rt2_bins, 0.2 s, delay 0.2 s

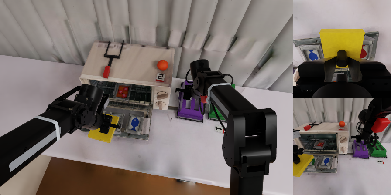R 519 -142 86, 36 -3 -93, 6 100 -1, 31. L 319 200 142, 32 -4 -95, 11 99 0, 22. Camera 47 -2 793, 53 8 -84, 14 -99 0

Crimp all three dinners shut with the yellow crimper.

0 128 128 128 128 128 128 161 113 114 122 127 128 123 219
